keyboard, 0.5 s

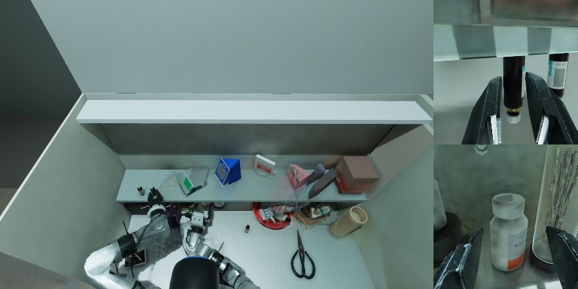R -49 906 426, 21 -2 98, 98 -1 -21, 53. L -239 763 408, -36 27 89, -93 -1 -37, 17. Camera 990, 1 76 65, 100 -1 0

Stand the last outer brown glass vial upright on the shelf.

R> a2 r2 w5 L> a1 f2 z13
